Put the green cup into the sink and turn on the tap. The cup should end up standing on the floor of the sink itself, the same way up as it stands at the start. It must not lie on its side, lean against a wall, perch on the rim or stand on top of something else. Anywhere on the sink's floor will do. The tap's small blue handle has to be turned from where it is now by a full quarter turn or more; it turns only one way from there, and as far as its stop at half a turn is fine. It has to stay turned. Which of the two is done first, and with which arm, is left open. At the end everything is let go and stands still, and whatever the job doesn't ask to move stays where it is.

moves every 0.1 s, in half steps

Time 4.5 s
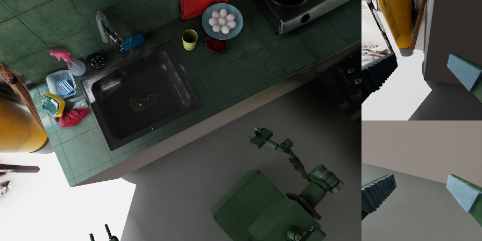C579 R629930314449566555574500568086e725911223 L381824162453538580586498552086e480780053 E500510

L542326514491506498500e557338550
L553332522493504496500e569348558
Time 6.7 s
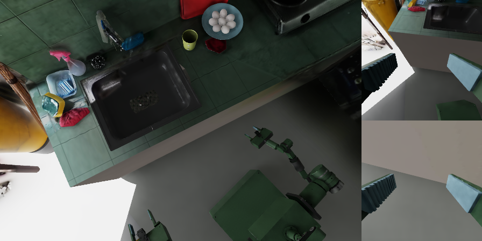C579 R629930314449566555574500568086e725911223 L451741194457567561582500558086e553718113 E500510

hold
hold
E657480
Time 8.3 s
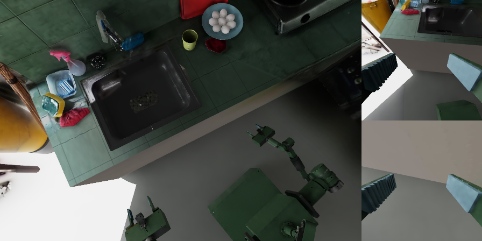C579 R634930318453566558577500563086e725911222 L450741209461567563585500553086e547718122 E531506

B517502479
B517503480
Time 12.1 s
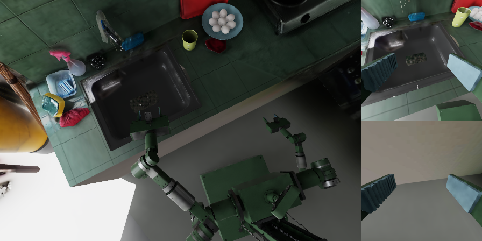C579 R670930342477566571595500531086e720911219 L459741307486567573598500518086e518718191 E531506

B518501479
B517501479
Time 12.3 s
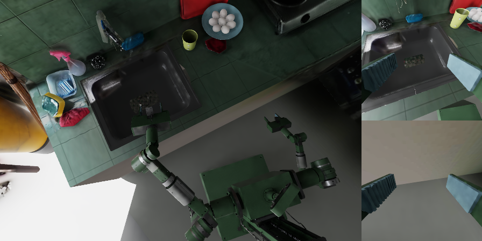C579 R672930343478566572596500529086e720911219 L461741312488567573599500517086e517718195 E531506

B517501479
B517501479
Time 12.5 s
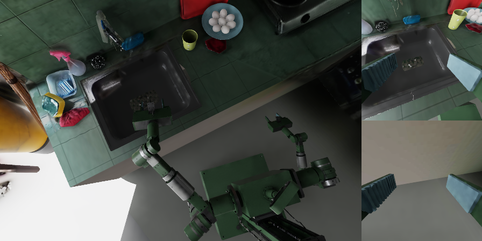C579 R675930344480566572596500527086e720911219 L462741317489567574599500515086e517718199 E531506

B517500479
B518501479
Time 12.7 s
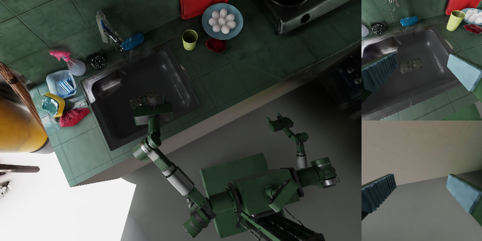C579 R677930345481566572597500525086e719911219 L464741322491567574599500513086e516718203 E531506

B518501480
B518501480
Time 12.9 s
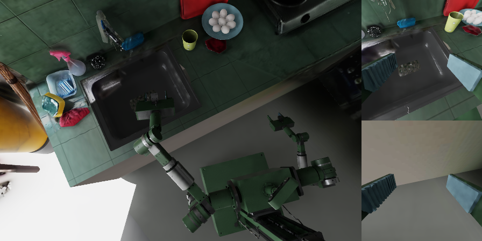C579 R679930346483566573597500523086e719911219 L466741327492567574599500511086e516718207 E531506

B518501480
B517501479
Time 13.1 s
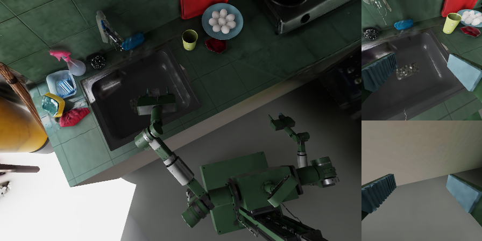C579 R681930346484566573598500521086e719911219 L468741332494567574600500509086e515718211 E531506

B517501479
B517501479
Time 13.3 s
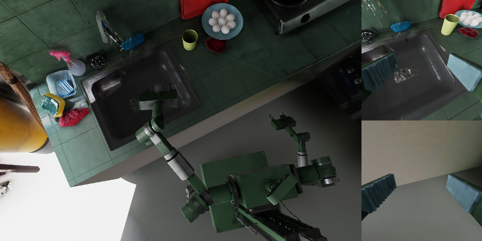C579 R684930347486566573598500519086e719911219 L470741337495567574600500507086e515718215 E531506

B517501479
B518501479
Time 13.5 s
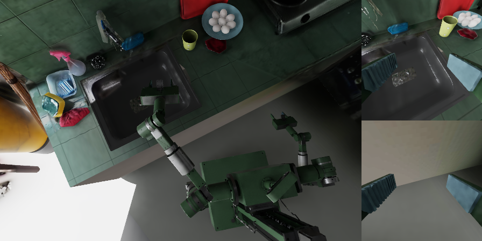C579 R686930348487566574598500517086e719911219 L472741342497567574600500505086e515718219 E531506

B518501479
B518501479
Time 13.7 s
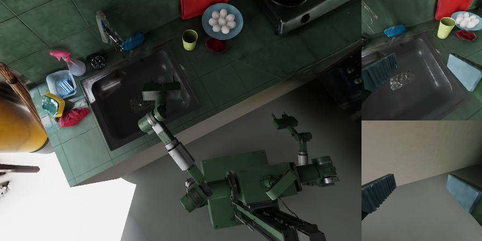C579 R688930348488566574599500515086e718911219 L474741347498567574600500503086e514718223 E531506

B517501480
B517501479
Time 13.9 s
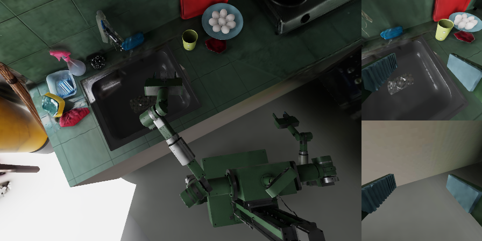C579 R691930349490566574599500513086e718911219 L477741352499567574600500501086e514718227 E531506

B517501479
B517501479
